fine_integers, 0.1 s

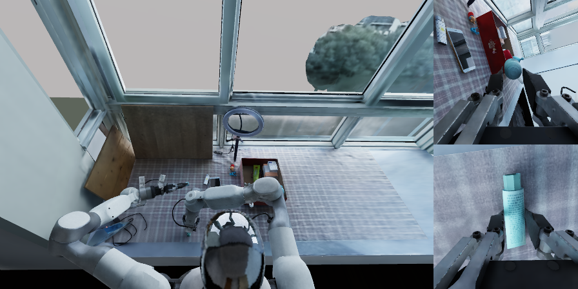R 343 171 15, -9 15 -99, 12 98 13, 26. L 518 195 197, 35 -92 -18, -28 -28 92, 23. Camera -58 46 1199, 66 -2 -75, 0 -100 3
34312,17099,1543,-1716,-30350,-2145,2570,51799,19485,19688,17783,-59,5356,2340

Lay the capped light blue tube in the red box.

35238,16343,3063,-2425,-30302,-2440,0,50362,18232,19622,18202,96,5237,0
